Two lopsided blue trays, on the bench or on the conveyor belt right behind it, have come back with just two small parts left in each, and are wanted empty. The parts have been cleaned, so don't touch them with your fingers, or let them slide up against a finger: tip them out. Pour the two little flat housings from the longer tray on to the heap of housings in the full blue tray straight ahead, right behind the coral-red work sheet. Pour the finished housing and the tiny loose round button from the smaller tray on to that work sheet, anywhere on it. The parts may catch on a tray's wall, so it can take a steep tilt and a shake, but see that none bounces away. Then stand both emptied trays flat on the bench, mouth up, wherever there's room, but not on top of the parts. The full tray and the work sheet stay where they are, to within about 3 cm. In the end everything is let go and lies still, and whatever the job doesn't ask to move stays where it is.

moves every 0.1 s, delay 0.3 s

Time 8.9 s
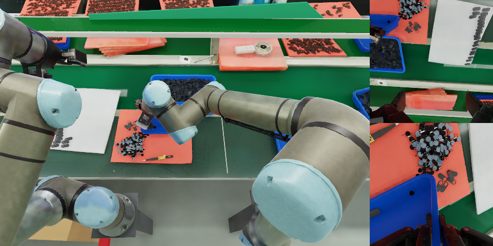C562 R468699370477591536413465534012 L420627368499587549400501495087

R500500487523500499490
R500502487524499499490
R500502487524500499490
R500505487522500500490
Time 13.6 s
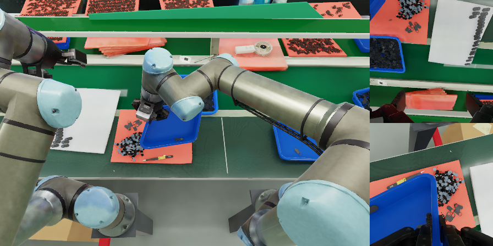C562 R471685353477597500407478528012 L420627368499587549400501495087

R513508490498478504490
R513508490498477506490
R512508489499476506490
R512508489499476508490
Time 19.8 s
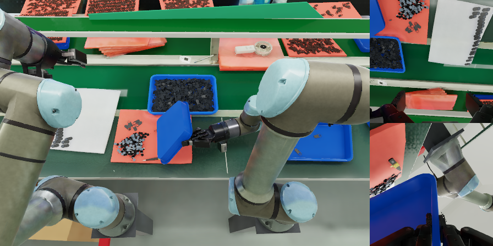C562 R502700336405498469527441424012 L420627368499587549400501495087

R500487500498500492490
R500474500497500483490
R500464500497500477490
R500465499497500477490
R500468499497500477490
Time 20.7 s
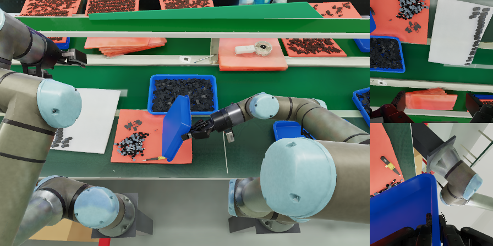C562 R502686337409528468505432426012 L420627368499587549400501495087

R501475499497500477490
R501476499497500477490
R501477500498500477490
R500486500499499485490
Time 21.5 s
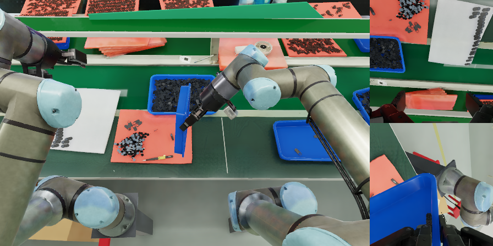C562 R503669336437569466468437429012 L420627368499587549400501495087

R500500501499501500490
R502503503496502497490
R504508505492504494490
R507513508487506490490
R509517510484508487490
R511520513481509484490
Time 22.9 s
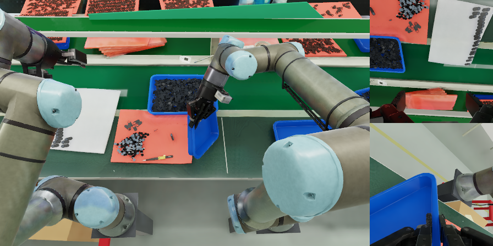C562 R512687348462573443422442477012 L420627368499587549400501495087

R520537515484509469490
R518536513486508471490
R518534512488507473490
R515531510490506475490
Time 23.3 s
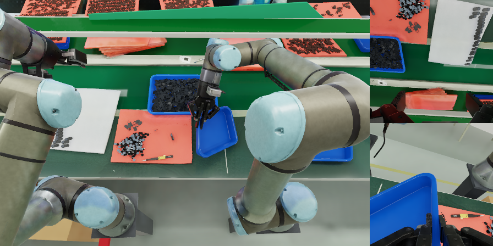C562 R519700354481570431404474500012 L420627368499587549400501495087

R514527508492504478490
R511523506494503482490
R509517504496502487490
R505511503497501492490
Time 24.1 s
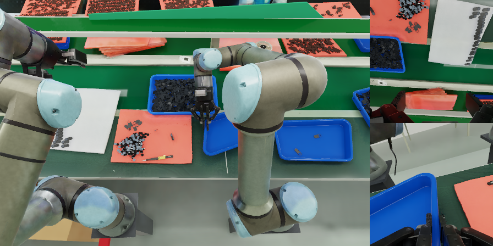C562 R528718360505560420403523511012 L420627368499587549400501495087

hold
R500509500
R500527500
R500535499
R500524499
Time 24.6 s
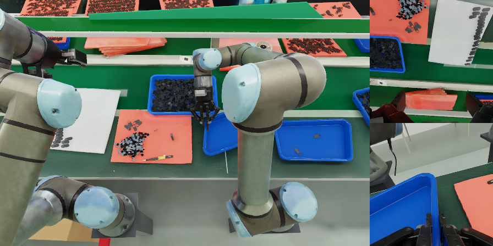C562 R528718360506560420404525511012 L420627368499587549400501495087

R500508499
hold
hold
hold
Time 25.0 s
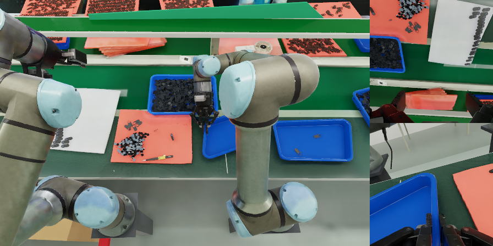C562 R528727360506560420404524512012 L420627368499587549400501495087

R500501500500500500522
R500501500500500500522
R500500500500500500522
R500499500500500500513
R499494500
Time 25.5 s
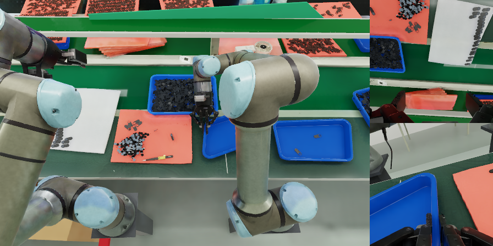C562 R528727360506560420404524512017 L420627368499587549400501495087

R497489500
R494475501
R491465502
R493450503500500500540
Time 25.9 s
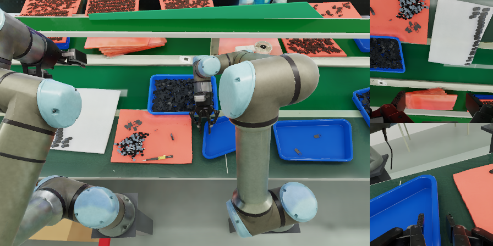C562 R527726360506560420404525511034 L420627368499587549400501495087

R495443502500500500540
R498447502500500500540
R499458501501500501540
R500475501501500501527
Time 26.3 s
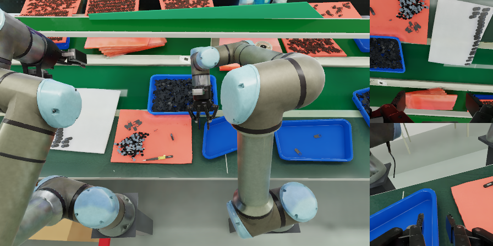C562 R525713360506559420404525511042 L420627368499587549400501495087

R500483501501500500515
R500493501
R500496501
hold
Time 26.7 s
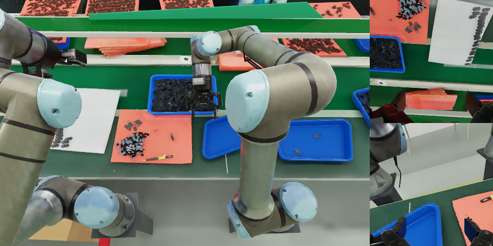C562 R525700360505559420404524511086 L420627368499587549400501495087

hold
R510501501501499501500
R537508503504497502500
R575518502508496503500
R608526496511494503500
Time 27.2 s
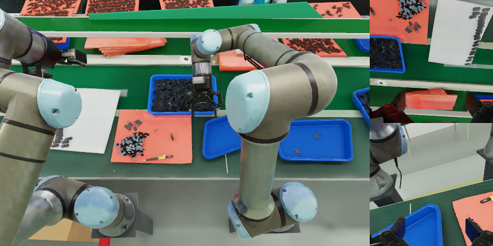C562 R525699360506560420404525511087 L420627368499587549400501495087

R627529484512493502500
R630529470510492500500
R622526457509493497500
R603522451506493496500
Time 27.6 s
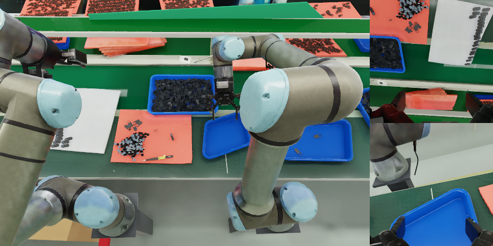C562 R546704361507566425403521509087 L420627368499587549400501495087

R578516453504495496500
R547509467501497497500
R520503484
R505501496
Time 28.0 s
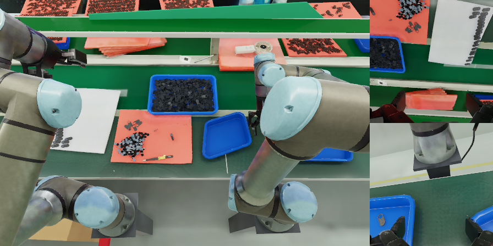C562 R594715347516574435403522501087 L420627368499587549400501495087

hold
hold
hold
hold
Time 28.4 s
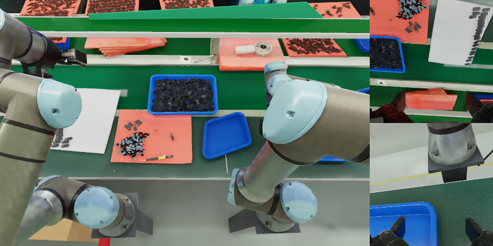C562 R603716342519574436403524500087 L420627368499587549400501495087

R501504500500500500460
R502509500500500500460
R503513500500500500460
R504513499500500500464
R504513500500500500479
R503514500500500500488
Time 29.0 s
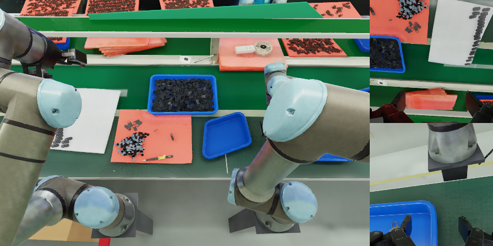C562 R603718342519574436403524500063 L420627368499587549400501495087

R503515500
R503515499
R504513499
R503511500
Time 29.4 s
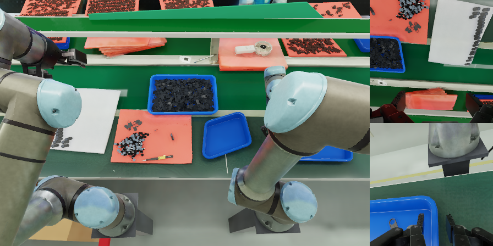C562 R605723342519574436403524500034 L420627368499587549400501495087

R502508500
R501506500
R501503499500500500466
R500501500500500500466
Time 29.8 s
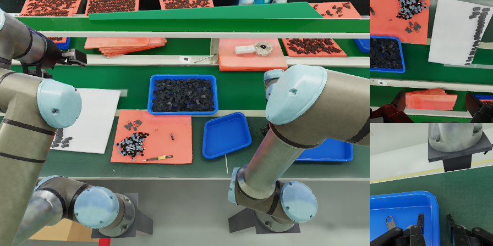C562 R606727342519575436403524500034 L420627368499587549400501495087

R500499500500500500467
R500499500500500500482
R500498500500500500488
R500498501500500500488
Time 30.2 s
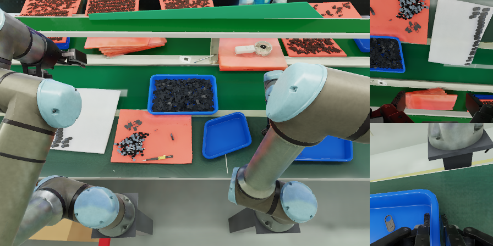C562 R606728342519574436403524500015 L420627368499587549400501495087

R500494501500500500488
R500490501
R500479500
R500472500
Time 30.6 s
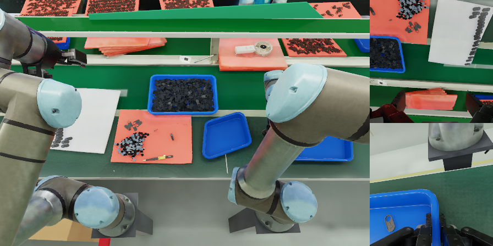C562 R606728341519574436403524500012 L420627368499587549400501495087

R500466501
R500466501
R500478501
R500490500
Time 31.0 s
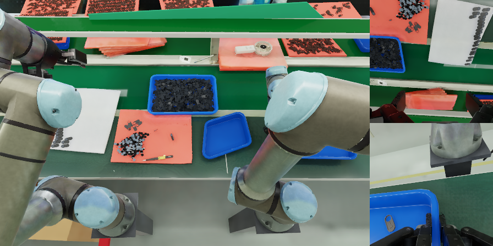C562 R606720341519574436403524500012 L420627368499587549400501495087

hold
hold
R497499505500499501490
R488495518501496503490
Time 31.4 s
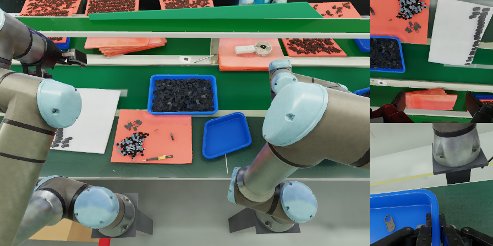C562 R606713342519574436403524500012 L420627368499587549400501495087

R473489538502492506490
R455482555503488509490
R435477567503485512490
R414471571503481514490
R392467568502479516490
R373463557501477518490
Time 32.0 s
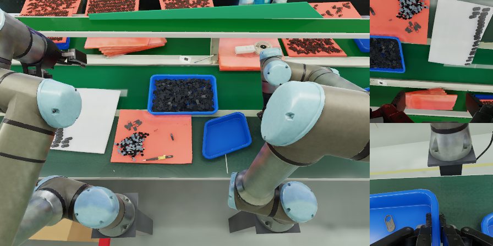C562 R598710352519577439402519492012 L420627368499587549400501495087

R358461540500477519490
R351459521499477518490
R403474507499486511490
R405475495498486511490
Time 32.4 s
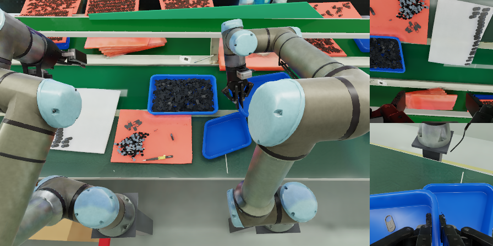C562 R555696377518582446406497465012 L420627368499587549400501495087

R401473483497485512490
R371464471497480515490
R395470464496484512490
R421478467497488508490
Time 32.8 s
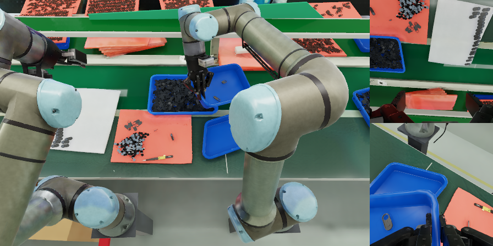C562 R514685378515584448418481447013 L420627368499587549400501495087

R452486477498493505490
R479495489499497502490
R495499497
hold
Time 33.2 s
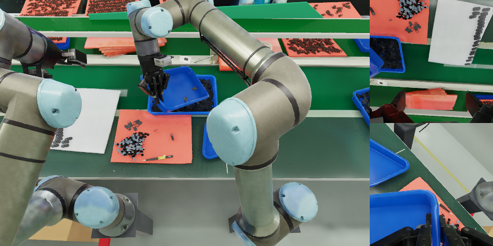C562 R479675366513584447433468433013 L420627368499587549400501495087

hold
hold
hold
hold
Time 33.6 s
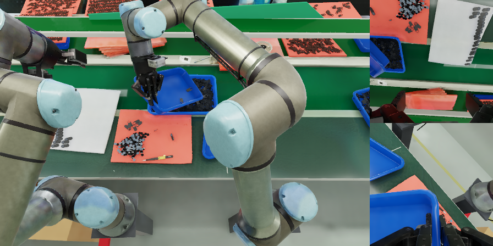C562 R476674364513584447434467432013 L420627368499587549400501495087

hold
R504496502499500503490
R509491503498500506490
R511490504497500507490
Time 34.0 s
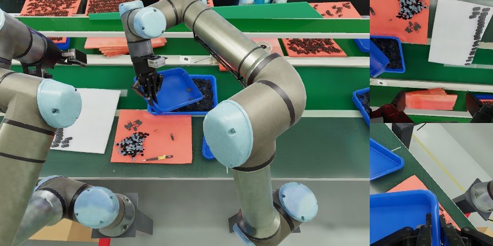C562 R476674364513584447434467433013 L420627368499587549400501495087

R510490503498500506490
R508494503498500505490
R508494503498500505490
R507494503498500504490
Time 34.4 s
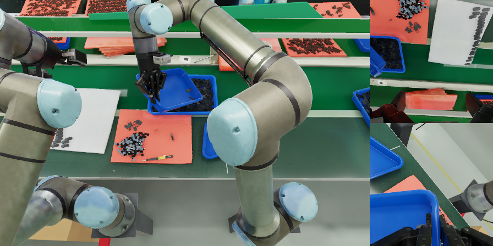C562 R478672365508583445436462433013 L420627368499587549400501495087

R507494503499500504490
R508493503499500504490
R508493503499500505490
R511489504498500506490
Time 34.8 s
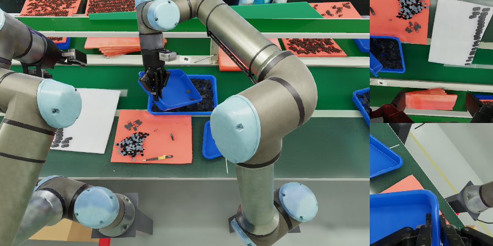C562 R480670366503581442439456434013 L420627368499587549400501495087

R514487505497500507490
R518483509496502510490
R520481512496505512490
R522479515497508516490
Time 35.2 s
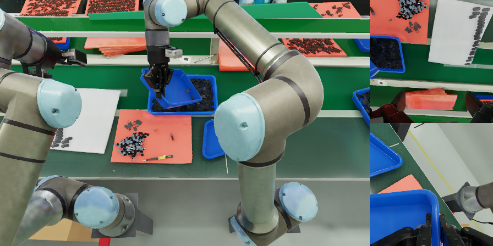C562 R483668367499580441441451435013 L420627368499587549400501495087

R524479515498509517490
R525479516499510519490
R526478515499510520490
R525480513499511520490
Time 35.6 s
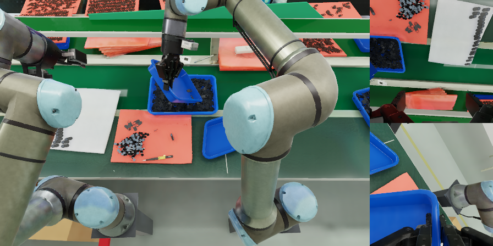C562 R490661372482575436447438442013 L420627368499587549400501495087

R524480511500511520490
R523482508501511519490
R523482507502511520490
R520489503502510518490
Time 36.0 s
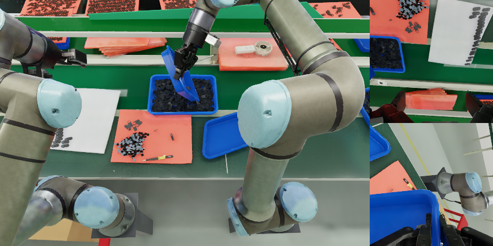C562 R498654377460567438456426449013 L420627368499587549400501495087

R518495501503510516490
R514500499502508512490
R513501497503508512490
R513502496503508513490
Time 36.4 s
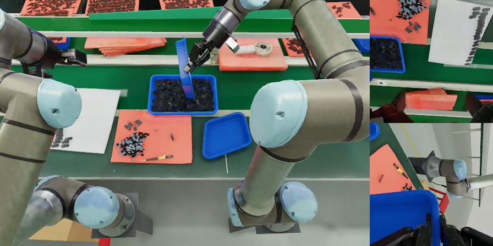C562 R506649380435553447469417454013 L420627368499587549400501495087

R512503495504508512490
R512504495504507512490
R510505493504507511490
R512506491504508512490
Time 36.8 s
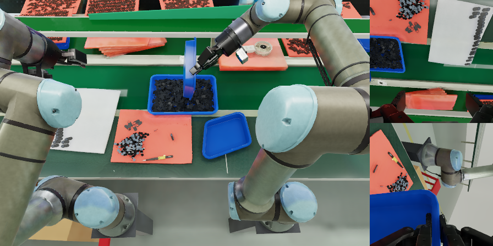C562 R511649380422543455478414454013 L420627368499587549400501495087

R507504494503506507490
R507505494503505507490
R507506494503505508490
R511508491504507511490
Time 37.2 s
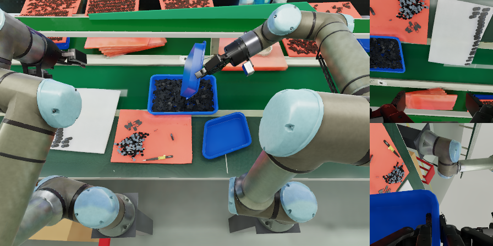C562 R515652377413533464486413452013 L420627368499587549400501495087

R508506493503506509490
R508507494503505508490
R509508494503504509490
R511509493503505510490
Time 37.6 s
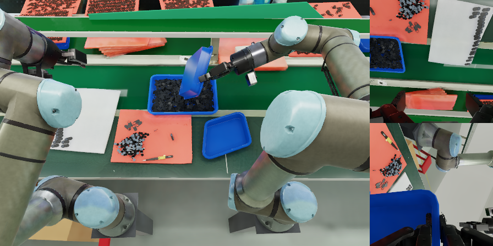C562 R518654375407525471492414450013 L420627368499587549400501495087

R510509494502504510490
R509509494502504509490
R508511494503504510490
R508511492503505510490
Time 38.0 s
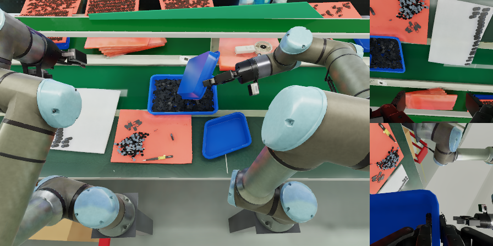C562 R521656373404516477499415448013 L420627368499587549400501495087

R507511493503504509490
R505511493503504509490
R502513493504504509490
R501514492504505510490
